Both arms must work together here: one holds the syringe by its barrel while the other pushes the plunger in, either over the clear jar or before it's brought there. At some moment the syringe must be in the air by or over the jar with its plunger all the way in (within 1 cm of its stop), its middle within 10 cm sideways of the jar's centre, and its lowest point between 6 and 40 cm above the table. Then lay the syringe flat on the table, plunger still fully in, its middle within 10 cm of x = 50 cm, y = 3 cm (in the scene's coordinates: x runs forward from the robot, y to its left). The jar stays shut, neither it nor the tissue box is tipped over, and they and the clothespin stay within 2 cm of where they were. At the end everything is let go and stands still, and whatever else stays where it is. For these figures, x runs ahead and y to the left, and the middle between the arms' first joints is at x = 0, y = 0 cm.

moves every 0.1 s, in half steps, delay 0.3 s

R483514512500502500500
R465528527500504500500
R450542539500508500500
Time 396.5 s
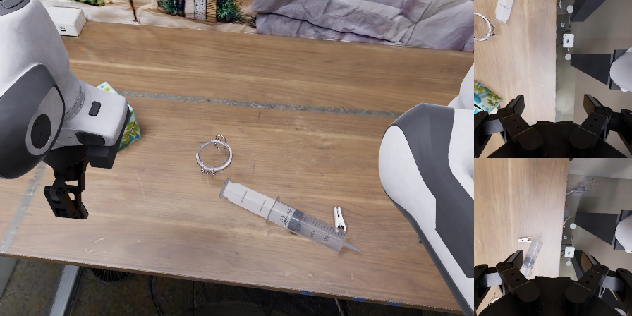C557 R569648325501600501491501400085e557563208 L446649333500600498490498401085e432564218

R453542540500512500500
R458536536500512500500
R454534536498512500500
R452538538498514502500
R454538538500512502500
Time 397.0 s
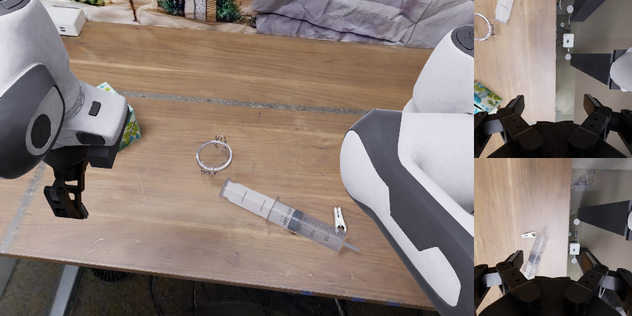C557 R559657332501600501484501401085e557559216 L446649333500600498490498401085e432564218

R456538536500512500500
R452536536500512500500
R452536536498512500500
R456540538500512500500
R458542536500514500500
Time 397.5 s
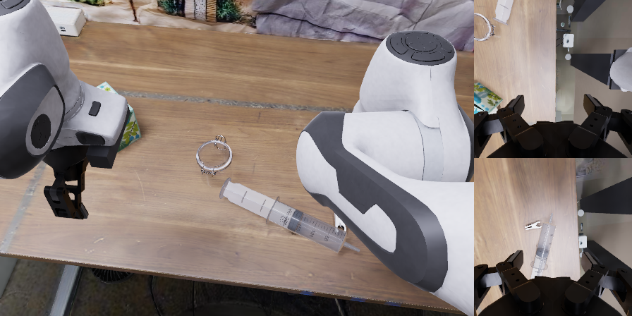C557 R547666341501600500473500404085e556556231 L446649333500600498490498401085e432564218

R458542534500512500500
R465548529498512500500
R471548526500512500500
R476546521500508498500
R482534516500506498500
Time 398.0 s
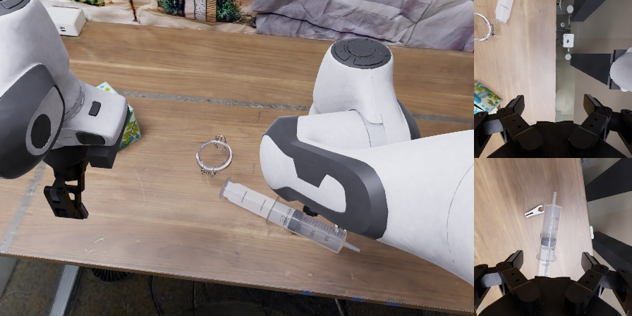C557 R536679350500600500460499408085e555556248 L446649333500600498490498401085e432564218

R489526511
R495524507500504500500
R498524502
R498520502
R498516502
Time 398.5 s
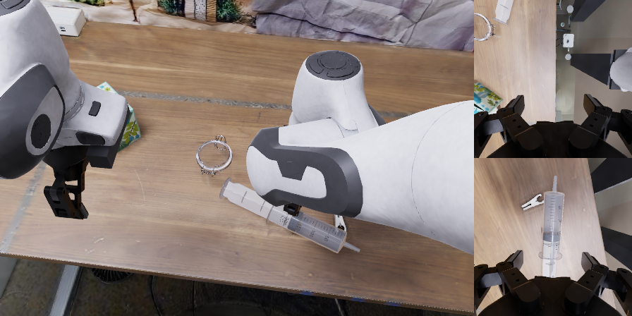C557 R533686353500600499456499410085e555558257 L446649333500600498490498401085e432564218

R498514502500502500500
R496516502
R498516502
R498512502
R500504502
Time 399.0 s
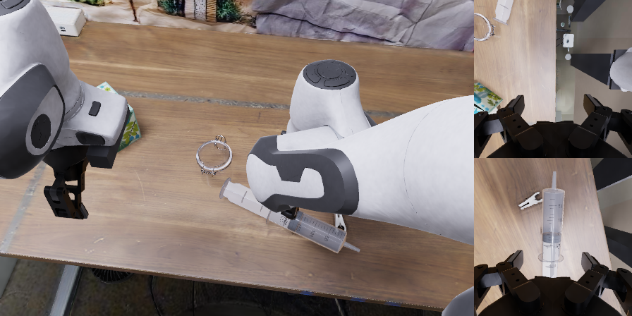C557 R532690354500600499455499411085e555558261 L446649333500600498490498401085e432564218

R500500500
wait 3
R504530498500504500500
R508560497500506500500
R508562499
R506554503502502500500
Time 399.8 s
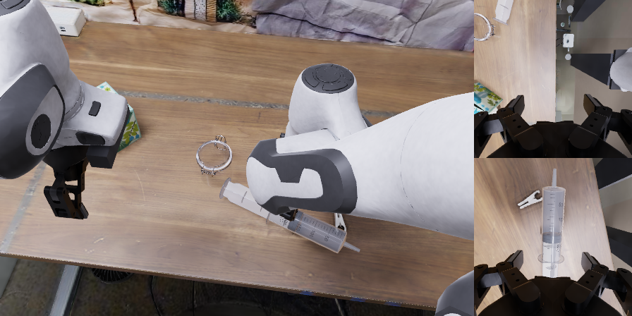C557 R532693353500600499454499411085e555559264 L446649333500600498490498401085e432564218

R502542504
R502550500500502500500
R502546500
R502528504
R499520504
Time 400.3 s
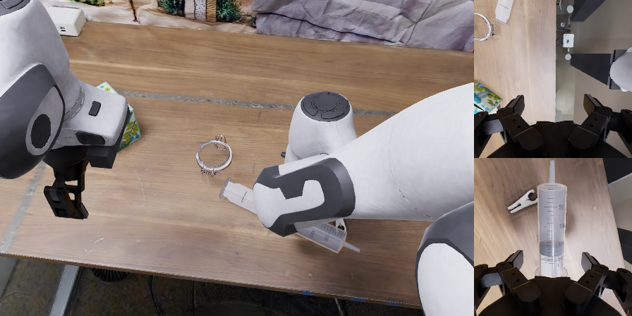C557 R533708353500600499452499412085e556563273 L446649333500600498490498401085e432564218

R498520502
R500520502
R502516502
R501516504
R501516504
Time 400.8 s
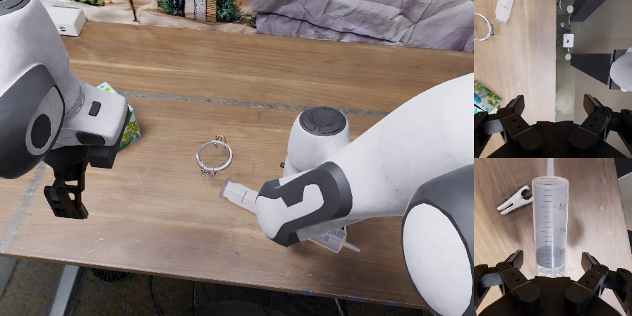C557 R534714353500600499452499412085e556566280 L446649333500600498490498401085e432564218

R500516502
R500508502
hold
hold
hold
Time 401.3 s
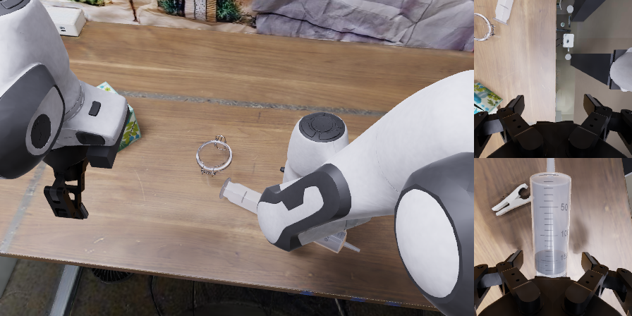C557 R534717353500600499452499412085e556567282 L446649333500600498490498401085e432564218

hold
R500502500500502498460
R500502500500502498460
R498502500500500500460
R500500502500500500460
R500500502500500500460
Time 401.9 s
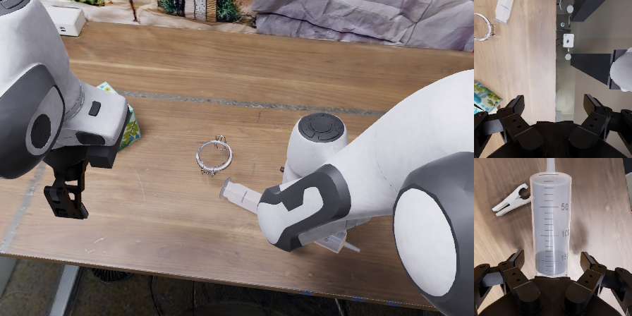C557 R533717353500600499451500413067e556567283 L446649333500600498490498401085e432564218

R500500500500500500460
R500502498500500500460
R500502498500500500460
R500476498500500500460 L498494514500500498460
R500452498 L495490527500500498460
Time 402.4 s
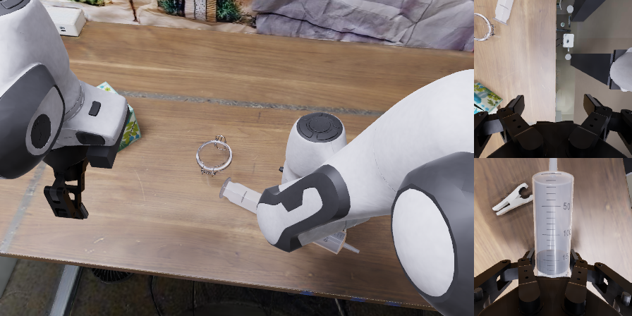C557 R533717353500600500451500413046e556566280 L446649333500600498490498401085e432563219

R498426500 L494484545499502492460
R498424498 L492484549497504488460
R496430499 L492482551496502486460
R498460498 L496490529497502492460
R488458503501498506490 L500488528499502490460
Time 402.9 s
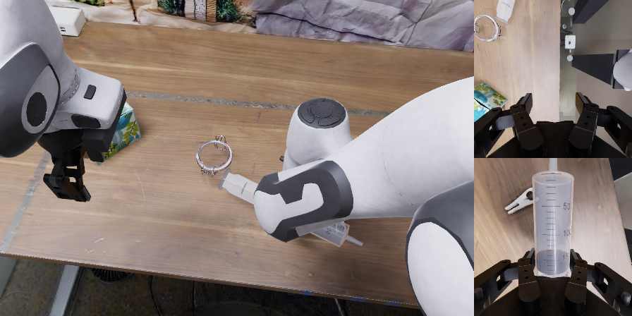C557 R533703354501600500451501413046e556562272 L444646341506600497489498401048e432561225

R481450510503496512490 L499486536498504484465
R477426513504496514490 L491480554497504480475
R488452503501498508490 L494490533497502488484
R479466509503496512490 L500488528497502490493
R466464520506494517490 L500484534498504486500
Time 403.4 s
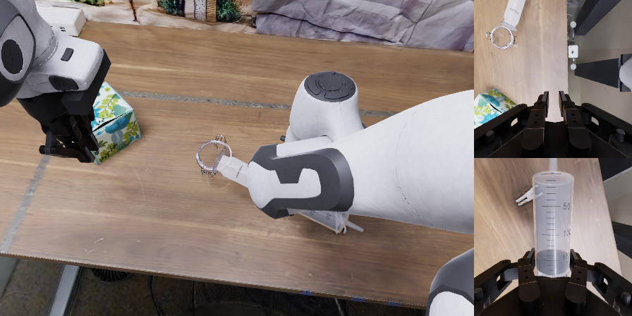C557 R530689356495600502452500412046e555559263 L442643351517598495486497401004e431558236

R457442526509494521490 L493480553495504480500
R473462511503496512490 L494490533497502488500
R470476514503496512490 L498488529497502490499
R457478526506494517490 L498482534498504486499
R440460538509494523490 L490480552497504480499
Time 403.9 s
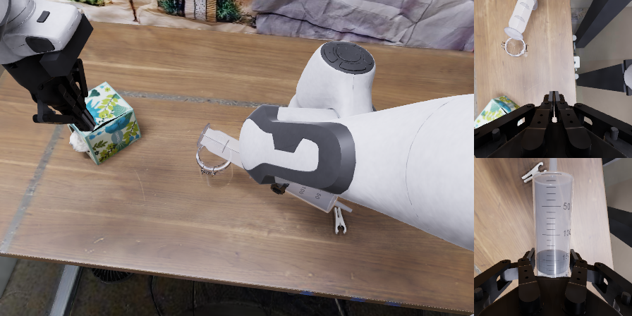C557 R523679360483598507456499410046e555558258 L441640359527596492484497401001e430556248

R466476518504496514490 L494490535497502488499
R466488518503496512490 L500488530497504490499
R453488530506494515490 L498482534498504486499
R435478543509494521490 L489480554497504480499
R461486525506496513490 L492492533497502488499
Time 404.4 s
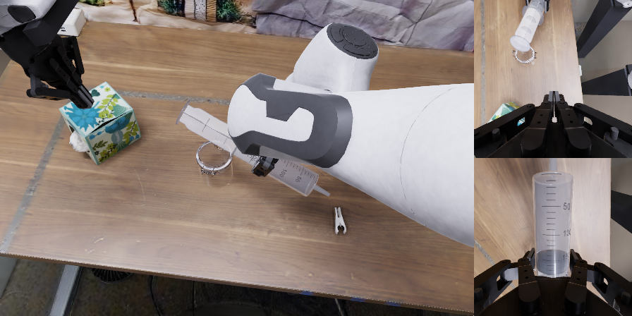C557 R514674366471595510459498409046e554558259 L441636367537592490481497402001e431556259

R465488523506496513490 L498488531497502490499
R451486528506494517490 L498482534498504486499
R433480541509494521490 L490480552497504480499
R463490527505496511490 L492492535497502488499
R467490522505496511490 L496488531497502490499
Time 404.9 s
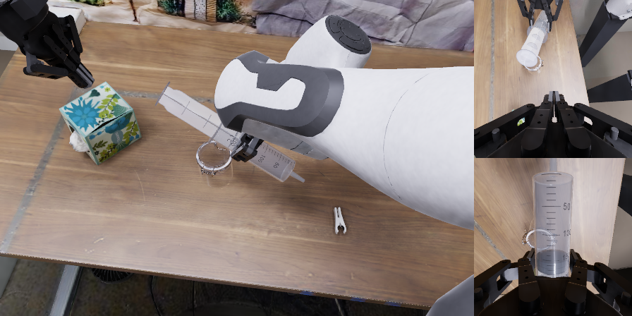C557 R499669375455588515465498406046e553560264 L439632378550585487478498403001e431558272

R453484528508494517490 L496480535498504486499
R433480541509494523490 L488480552497504480499
R461492527506498513490 L492492535497504488499
R465490525505496511490 L498488531497502490499
R457482526506496513490 L498480533499502490499
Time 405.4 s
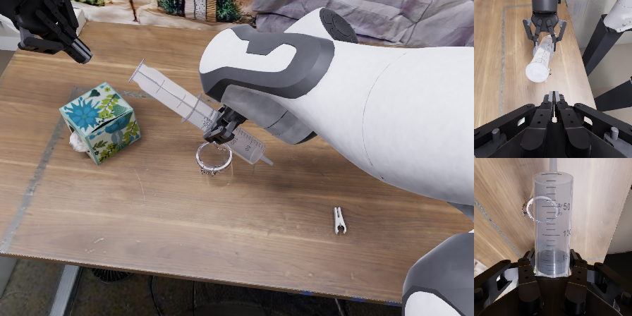C557 R487666382443581517469499405046e552562271 L437629388560578484475499403001e431562285

R446480533506496517490 L489484542498502488499
R461490527505496511490 L490492535497504490499
R482494514503498506490 L500492518
R483492510502500504490 L500490512
R481492510 L498494512
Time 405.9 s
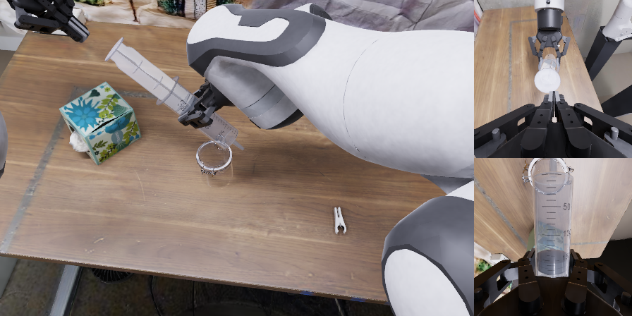C557 R478663388436574519472500404046e551565277 L436626396566573481473499404001e429568296

R477492513 L498494514
R481494512500500502490 L498498514500500498499
R487496512 L499496510
R489496509500498502490 L497496510
R487496508 L499496510
